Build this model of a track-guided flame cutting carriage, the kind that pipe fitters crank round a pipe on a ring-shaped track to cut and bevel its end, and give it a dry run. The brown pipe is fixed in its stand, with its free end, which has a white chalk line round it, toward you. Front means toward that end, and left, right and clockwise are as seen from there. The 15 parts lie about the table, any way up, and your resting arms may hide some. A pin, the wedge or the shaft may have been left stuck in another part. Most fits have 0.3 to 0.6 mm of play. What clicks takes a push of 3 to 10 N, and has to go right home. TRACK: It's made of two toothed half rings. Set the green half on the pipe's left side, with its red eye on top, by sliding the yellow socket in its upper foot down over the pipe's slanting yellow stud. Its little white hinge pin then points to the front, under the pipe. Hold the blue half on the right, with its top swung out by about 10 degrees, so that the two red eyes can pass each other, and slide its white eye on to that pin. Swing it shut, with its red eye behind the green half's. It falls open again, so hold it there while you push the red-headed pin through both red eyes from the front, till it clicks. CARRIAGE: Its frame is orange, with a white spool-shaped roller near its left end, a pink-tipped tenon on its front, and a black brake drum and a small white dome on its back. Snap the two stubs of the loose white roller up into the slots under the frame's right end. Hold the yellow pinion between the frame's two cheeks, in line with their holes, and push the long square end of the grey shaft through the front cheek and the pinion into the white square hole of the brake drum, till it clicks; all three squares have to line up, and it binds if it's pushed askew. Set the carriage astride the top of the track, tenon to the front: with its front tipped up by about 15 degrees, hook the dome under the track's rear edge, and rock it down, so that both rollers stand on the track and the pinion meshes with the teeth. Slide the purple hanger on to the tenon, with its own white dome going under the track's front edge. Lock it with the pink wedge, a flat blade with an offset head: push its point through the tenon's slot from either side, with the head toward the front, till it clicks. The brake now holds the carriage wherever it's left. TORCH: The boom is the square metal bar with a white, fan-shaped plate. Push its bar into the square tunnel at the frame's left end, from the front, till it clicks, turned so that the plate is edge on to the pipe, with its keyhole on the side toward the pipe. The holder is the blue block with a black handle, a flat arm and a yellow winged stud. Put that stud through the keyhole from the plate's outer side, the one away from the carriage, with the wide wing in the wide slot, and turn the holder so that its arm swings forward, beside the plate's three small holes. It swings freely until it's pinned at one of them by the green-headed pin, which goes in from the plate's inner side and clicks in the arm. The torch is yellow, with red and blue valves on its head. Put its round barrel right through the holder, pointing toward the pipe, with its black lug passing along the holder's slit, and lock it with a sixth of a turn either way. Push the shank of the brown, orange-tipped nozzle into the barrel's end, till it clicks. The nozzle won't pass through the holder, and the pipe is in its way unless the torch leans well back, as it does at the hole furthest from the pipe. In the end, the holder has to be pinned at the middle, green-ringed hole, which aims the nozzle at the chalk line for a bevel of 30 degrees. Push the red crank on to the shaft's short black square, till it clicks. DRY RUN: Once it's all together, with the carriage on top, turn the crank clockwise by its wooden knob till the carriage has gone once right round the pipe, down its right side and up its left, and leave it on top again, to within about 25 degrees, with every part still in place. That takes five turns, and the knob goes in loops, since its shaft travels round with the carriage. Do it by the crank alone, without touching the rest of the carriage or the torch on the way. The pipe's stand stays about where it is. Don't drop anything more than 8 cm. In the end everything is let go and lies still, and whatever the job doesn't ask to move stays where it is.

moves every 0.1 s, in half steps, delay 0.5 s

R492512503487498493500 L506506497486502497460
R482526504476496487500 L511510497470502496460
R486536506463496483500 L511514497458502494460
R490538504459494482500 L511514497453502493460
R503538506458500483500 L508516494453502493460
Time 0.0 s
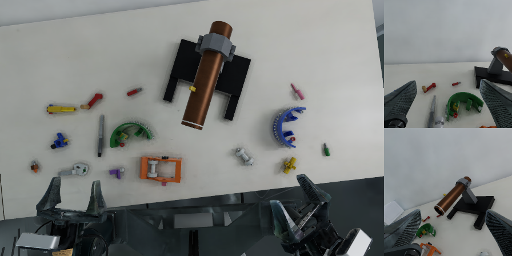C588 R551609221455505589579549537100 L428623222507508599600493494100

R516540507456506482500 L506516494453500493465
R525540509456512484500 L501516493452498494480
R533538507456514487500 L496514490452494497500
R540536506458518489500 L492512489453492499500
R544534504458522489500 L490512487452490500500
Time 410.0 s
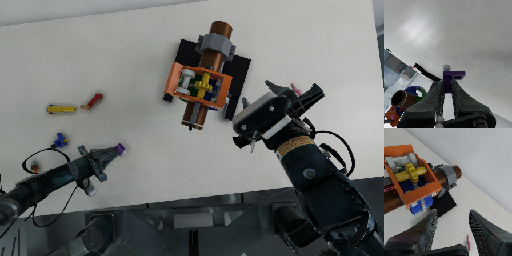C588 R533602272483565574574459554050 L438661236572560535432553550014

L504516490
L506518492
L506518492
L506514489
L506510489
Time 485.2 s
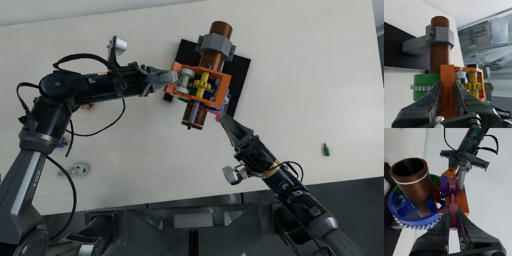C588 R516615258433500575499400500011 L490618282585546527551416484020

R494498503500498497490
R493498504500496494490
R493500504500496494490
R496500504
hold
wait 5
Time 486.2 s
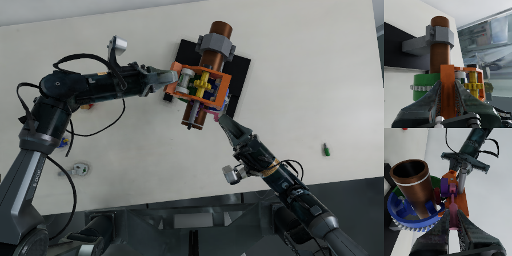C588 R515615258432501573497400499011 L490618282585546527551415484020

hold
hold
hold
R497498500
R496498501
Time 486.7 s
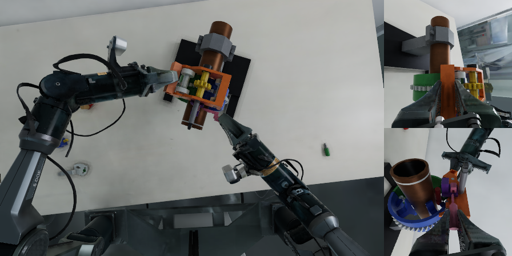C588 R515615259432502573496400499011 L490618282585546527551415484020

R492498503
R489498503
R492502503
R494504500
R496506499
R496508499
R497506500
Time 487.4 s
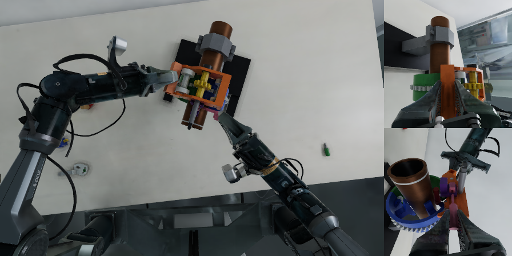C588 R515614259432502573497400499011 L490618282585546527551415484020

R497506500
R497506500
R500504500
hold
hold
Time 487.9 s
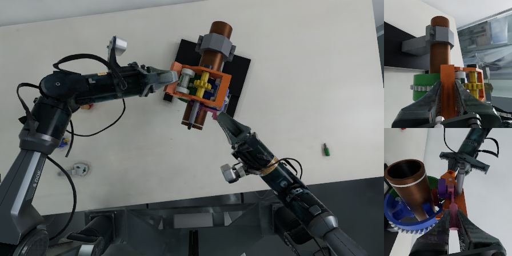C588 R514614260432501573497400499011 L490618282585546527551415484020

hold
R500502500
R499502499
R497500500
R497500500
R494500500
R493498501
R492496503
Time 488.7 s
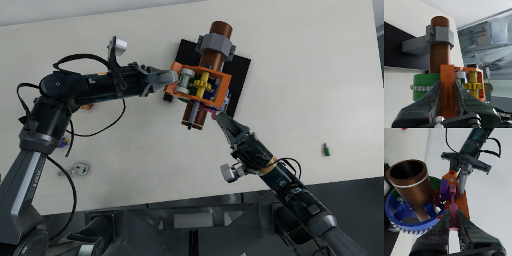C588 R514615260432502573496400500011 L490618282585546527551415484020

R492496503
R492496503
R490496504
R487496504
R486496503
R483496503
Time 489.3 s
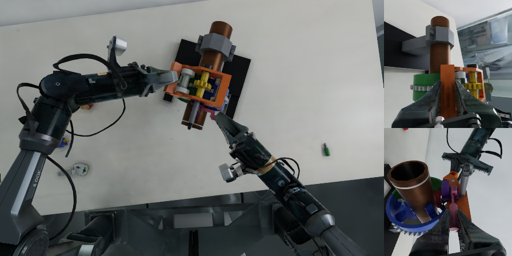C588 R513615260432503573496400500011 L490618282585546527551415484020

R482496504
R480496503
R479496504
R479496504
R479496504
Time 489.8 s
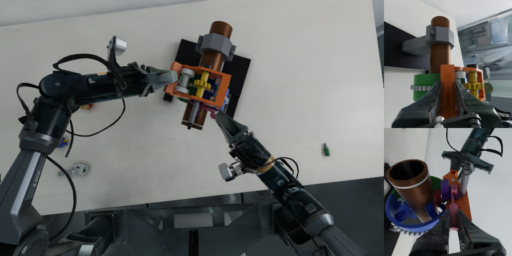C588 R513615260433503574496400500011 L490618282585546527551415485020

R479496504
R479496504
R479496504
R480496506
R479494504
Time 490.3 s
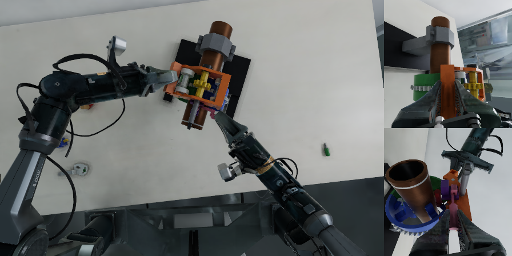C588 R513615260433503575497400500011 L490618282585546527551415485020

R479496504
R480496506
R479496504
R479496504
R479496504
R479496504
R479494504501496501490
R479492501
R479494501
R477496500501498501490
R476494499
R477494497501496499490
R479492499501494496490
R477490497501494496490
R479488499501492496490
R479488501503490497490
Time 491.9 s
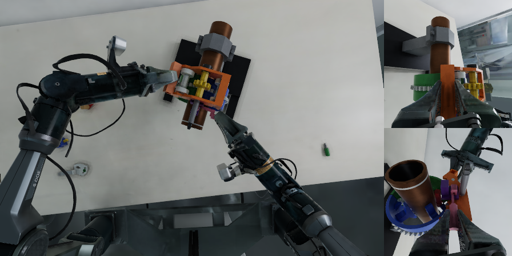C588 R513615260434502575497400501011 L490618282585546527551415485020

R480488503503492500490
R480490503503492503490
R480490503503494503490
R479492501503496500490
R479492501
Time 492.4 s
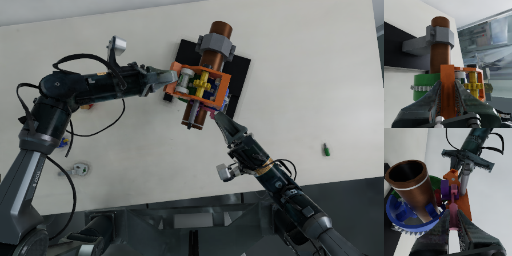C588 R513615260435503576497400502011 L490618282585546527551415485020

R479492501
R477492500503494500490
R479492501503494500490
R479492501503494500490
R479492501503494500490
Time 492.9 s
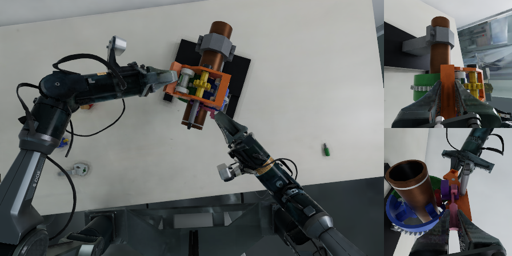C588 R513615260434504575496400502011 L490618282585546527551415485020

R479492501
R479492501
R479492501
R479492501503494500490
R479492501503494500490
R479492501503494500490
R479492501
R487492499
R494494497
R494494497
R499494496
R503494494
R506496494
R508496492
R513496490
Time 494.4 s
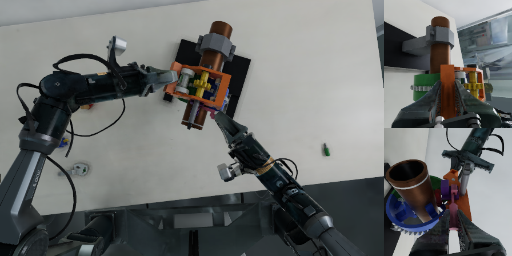C588 R513615260434503575496400501011 L490618282585546527551415485020

R516496490
R513492493
R507492493
R506492494
R504492496
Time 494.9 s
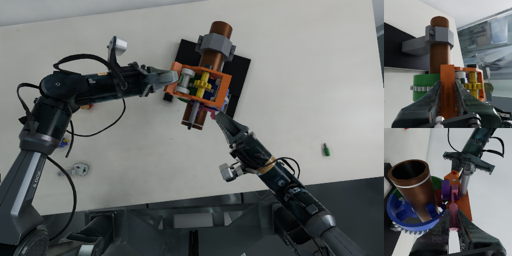C588 R513616260432504574495400501011 L490618282585546527551416484020

R504492496
R503492494
R503494494
R503496497
hold
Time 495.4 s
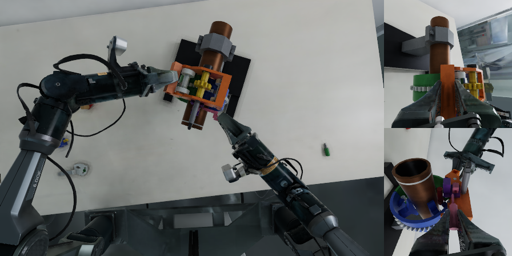C588 R515616259432504573495400501011 L490618282585546527551416484020

hold
hold
hold
R496500501503502500490
R493500501
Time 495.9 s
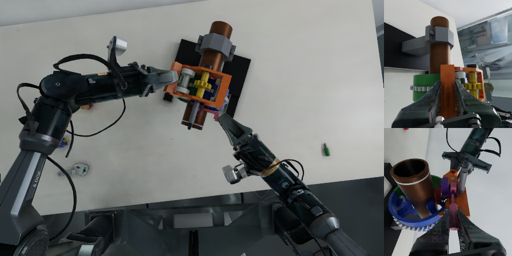C588 R515615259432503573496400500011 L490618282585546527551416484020

R492500503507502499490
R489504503506502497490
R490508501
R493508501
R494508503
R496508501
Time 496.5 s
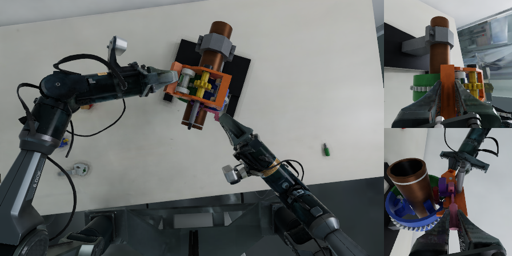C588 R515614259432501574497400498011 L490618282585546527551416484020

R496508501
R496508501
R496506501
R499504501
R499500501
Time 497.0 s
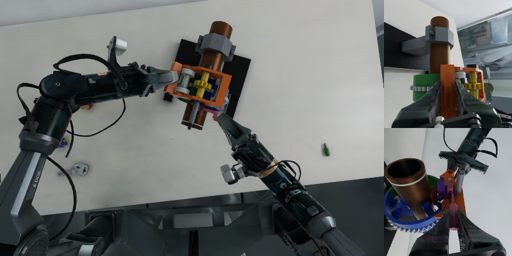C588 R514614259433499574497400496011 L490618282585546527551416484020

hold
hold
hold
hold
R499500501
R496500501
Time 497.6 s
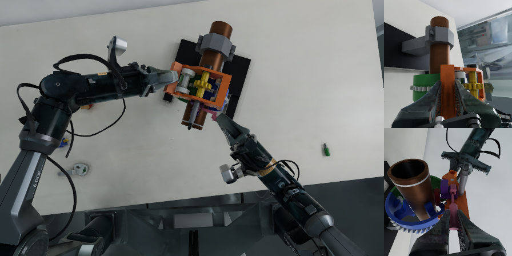C588 R514615259433501574496400497011 L490618282585546527551416484020

R494498503
R493498504
R493498504
R493500504
R493500504
R493500504
R493500501
R493502501
R492500503
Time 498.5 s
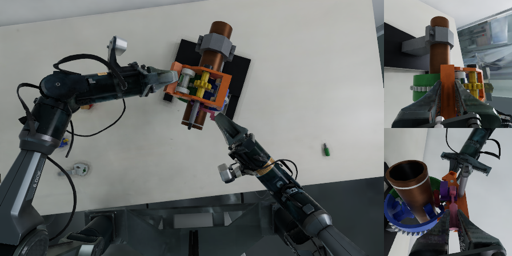C588 R513615259433500574496400497011 L490618282585546527551416484020

R492500503
R492500503
R492500503
R492500503
R493500501
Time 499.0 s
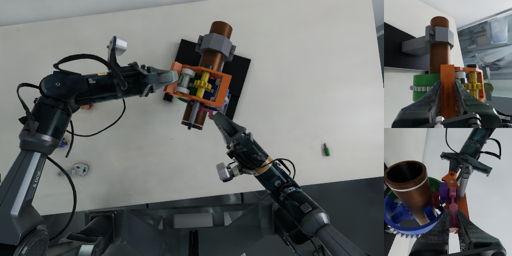C588 R512615260433500574496400496011 L490618282585546527551416484020

R494500500
R494500500
R497500500
R497500500
hold
